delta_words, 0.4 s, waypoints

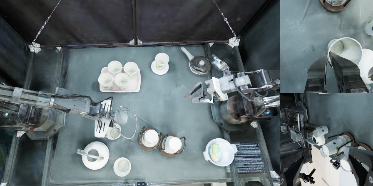R 191 564 182, -76 65 -2, 65 76 1, 61. L -110 740 118, 34 94 -11, -11 -8 -99, 1. Camera 838, 1 94 34, 100 -1 0

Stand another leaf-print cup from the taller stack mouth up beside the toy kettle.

R left 3 up 3 tipaway 0 open 1 L left 4 down 7 away 1 tipleft 1 close 1
